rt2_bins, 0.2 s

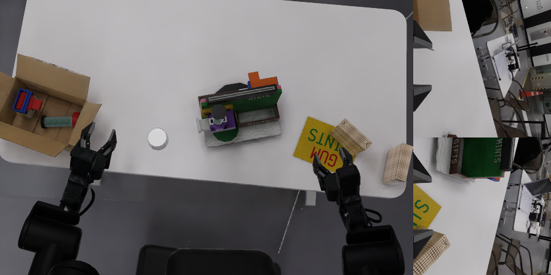R 415 -265 162, 83 26 -49, 36 -92 13, 57. L 388 322 201, 92 -10 -37, -18 -97 -18, 47. Camera 130 17 1420, 22 3 -97, 14 -99 0

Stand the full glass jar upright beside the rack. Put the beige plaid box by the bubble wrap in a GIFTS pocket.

0 134 114 126 117 151 141 122 131 140 133 143 146 113 145
